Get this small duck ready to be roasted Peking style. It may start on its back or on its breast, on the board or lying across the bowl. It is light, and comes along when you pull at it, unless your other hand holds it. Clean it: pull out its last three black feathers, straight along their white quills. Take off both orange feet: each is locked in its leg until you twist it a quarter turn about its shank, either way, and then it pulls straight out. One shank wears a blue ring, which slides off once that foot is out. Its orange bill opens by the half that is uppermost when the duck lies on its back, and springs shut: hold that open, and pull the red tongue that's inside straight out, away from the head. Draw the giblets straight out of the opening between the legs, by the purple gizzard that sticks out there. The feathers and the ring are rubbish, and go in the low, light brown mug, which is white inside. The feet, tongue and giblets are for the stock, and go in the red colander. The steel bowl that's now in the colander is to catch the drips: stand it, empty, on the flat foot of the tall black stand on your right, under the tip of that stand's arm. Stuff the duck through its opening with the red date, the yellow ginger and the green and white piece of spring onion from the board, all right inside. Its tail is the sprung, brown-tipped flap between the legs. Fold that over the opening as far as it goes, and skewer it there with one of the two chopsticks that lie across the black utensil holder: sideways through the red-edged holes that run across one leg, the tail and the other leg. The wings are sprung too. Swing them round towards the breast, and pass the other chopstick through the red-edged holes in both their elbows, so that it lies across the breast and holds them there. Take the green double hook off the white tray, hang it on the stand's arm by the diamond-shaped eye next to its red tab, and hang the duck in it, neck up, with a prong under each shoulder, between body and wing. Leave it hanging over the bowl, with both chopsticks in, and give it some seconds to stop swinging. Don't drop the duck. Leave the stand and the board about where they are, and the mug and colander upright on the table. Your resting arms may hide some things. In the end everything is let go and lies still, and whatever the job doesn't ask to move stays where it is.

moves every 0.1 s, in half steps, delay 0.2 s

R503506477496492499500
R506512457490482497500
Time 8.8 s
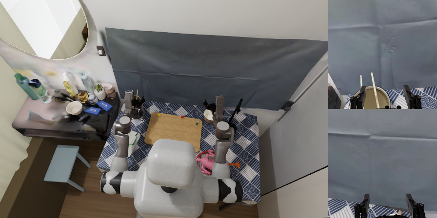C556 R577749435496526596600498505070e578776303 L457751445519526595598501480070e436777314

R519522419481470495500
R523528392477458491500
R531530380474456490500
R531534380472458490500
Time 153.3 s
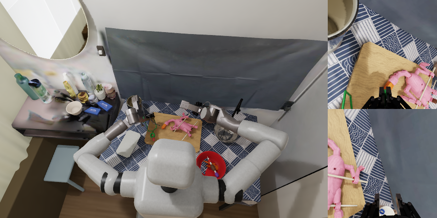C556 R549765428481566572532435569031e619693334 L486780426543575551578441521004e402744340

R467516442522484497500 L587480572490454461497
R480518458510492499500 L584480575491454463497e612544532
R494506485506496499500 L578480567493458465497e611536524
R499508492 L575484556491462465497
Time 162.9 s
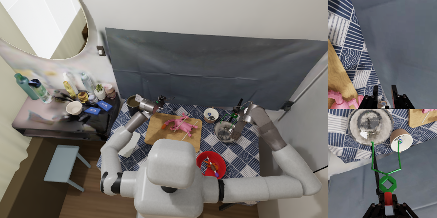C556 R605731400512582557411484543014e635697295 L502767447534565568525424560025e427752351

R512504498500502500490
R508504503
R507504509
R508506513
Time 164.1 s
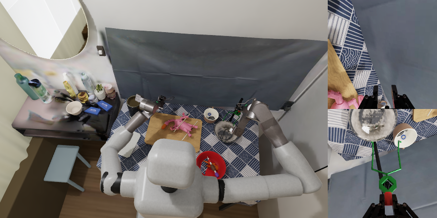C556 R610732405512581557411483543014e635695297 L502767447534565568525424560025e427752351

R505508505
R502508502
R502506500
R500506498
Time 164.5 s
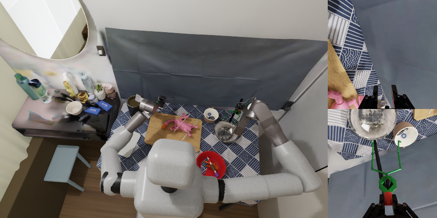C556 R610732406512581557411483543014e635695297 L502767447534565568525424560025e427752351

R500506498
R500506498
R500506498
R500506498
R500506498
R500504500
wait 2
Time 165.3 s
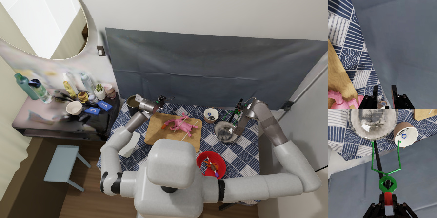C556 R610733406513582556411484543014e635695298 L502767447534565568525424560025e427752351

hold
hold
R500500500500500500522
R500500500500500500522
R500500500500500500518
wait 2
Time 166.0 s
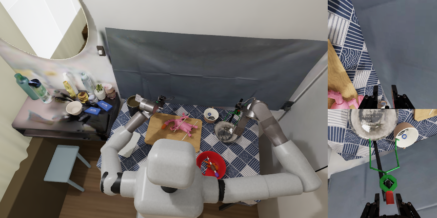C556 R610733406513582556411484543034e635694298 L502767447534565568525424560025e427752351

hold
hold
hold
hold
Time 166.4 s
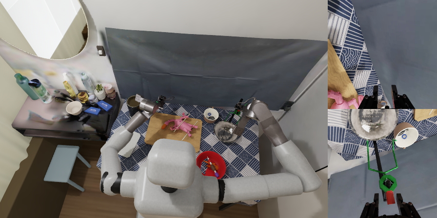C556 R610733406513582556411484543034e635694298 L502767447534565568525424560025e427752351

R498482488
R495464479
R469472480499514510500
R445494484499526520500
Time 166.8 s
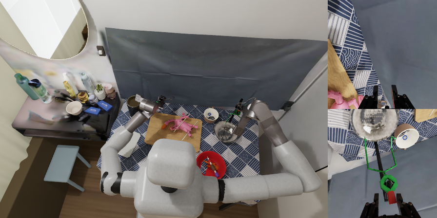C556 R609730403513583555413483546034e634693298 L502767447534565568525424560025e427752351

R422530489496534525500
R412552494494540531500
R409568497490542530500
R411570499490542528500
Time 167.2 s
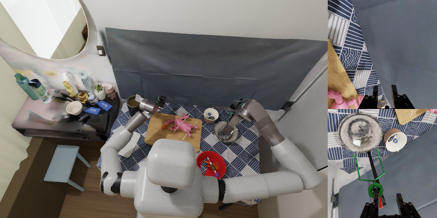C556 R596734402510585551431469565034e633689302 L502767447534565568525424560025e427752351

R411572503487544524536
R416572506485546522536
R419570514484546518525
R420570518482548517507e434476604
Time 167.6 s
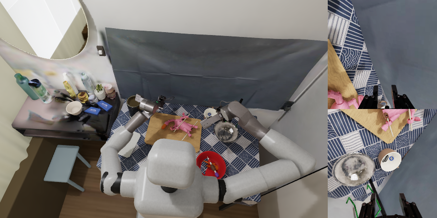C556 R579748403508591541465464587064e626683316 L502767447534565568525424560025e427752351

R420572522480550515500e428492605
R423570523482550513500
R418572522482550515500
R416574520480550517500
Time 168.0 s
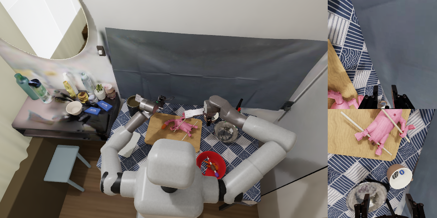C556 R564761407510596526504474596069e614682335 L502767447534565568525424560025e427752351

R418572522481550519500
R418574522481550519500
R424568517482546517500
R438556519485542510500e417494540
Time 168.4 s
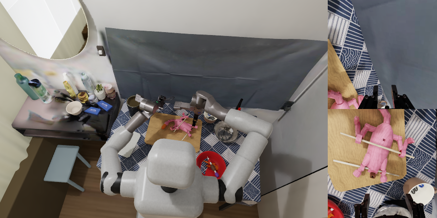C556 R547776411503599510542490590069e601691350 L502767447534565568525424560025e427752351

R462536518491530505500
R480520517496516503500
R491512505498508502500
R494504501
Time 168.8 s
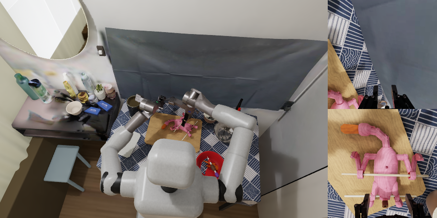C556 R538784414499600502561499579069e589693356 L502767447534565568525424560025e427752351

hold
hold
hold
hold
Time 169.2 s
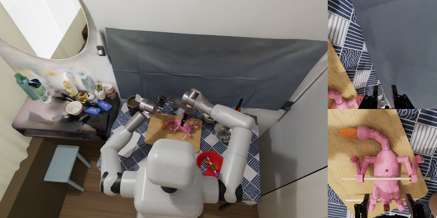C556 R537785414498600501562500578069e588694357 L502767447534565568525424560025e427752351

R500516502
R500532502498500498500
R502550500e477510509
R500558500497500496500e473510510
R504556501
R500554498
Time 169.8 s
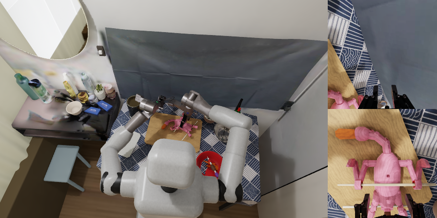C556 R538794415500600501562499578069e585697359 L502767447534565568525424560025e427752351

R501542496
R501532496e484496504
R500518500e484488502
R505502505
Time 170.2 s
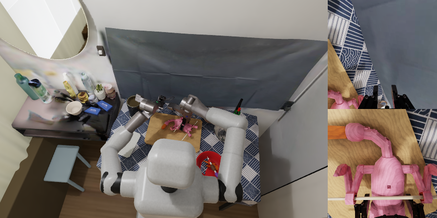C556 R537802414499600499562501578069e583699360 L502767447534565568525424560025e427752351

R501496506502500500460
R501498504502500502460
R500498502500500502460
R500498502500500500460e494492501
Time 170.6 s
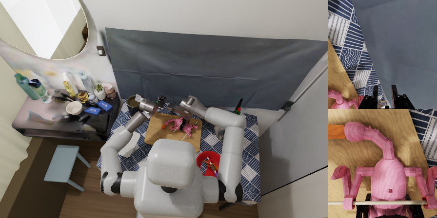C556 R538802414500600500562500578063e581697360 L502767447534565568525424560025e427752351

R504466501504502501460
R508434501510504503490
R524432499532512510490
R535450493551518517490
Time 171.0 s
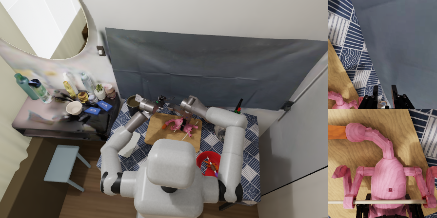C556 R539797414500600503563498577062e587695357 L502767447534565568525424560025e427752351

R547462477555520520490e642488417
R549460473555520520490e626500409
R551460472555520518490
R549466473553520519490
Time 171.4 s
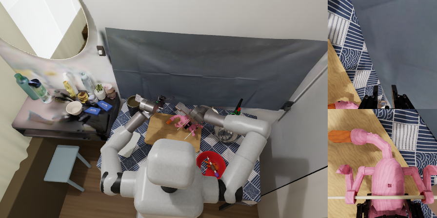C556 R548788413493591541574477563061e608693344 L502767447534565568525424560025e427752351

R547470473553520519490
R548474471551520519490
R548476469551520519490e553570418
R550478471551522519490e540574428
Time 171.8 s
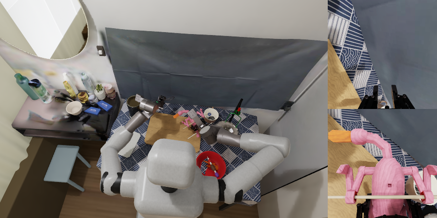C556 R559779410492560579586465536061e625702326 L502767447534565568525424560025e427752351

R552482470551522519490
R550482471551520517490
R552486470547520517490
R555488472545522518490e497564482
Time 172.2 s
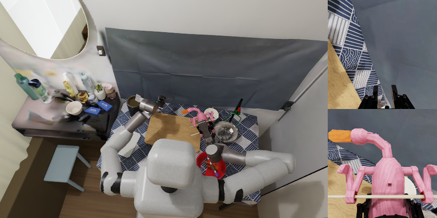C556 R568773406498527596594467511061e630713317 L502767447534565568525424560025e427752351

R558492469537526517490e501574464
R568502464527528520490
R577508461515532522490
R592514452506538525490e497572383
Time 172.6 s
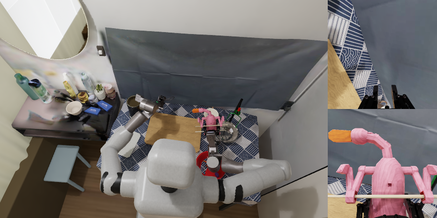C556 R578768401512499599597479488061e630724310 L502767447534565568525424560025e427752351

R601516445500542526490e493558380
R608520438494544529490e490544378
R593518444494538525490e490528402
R570514455493528519490e492516428
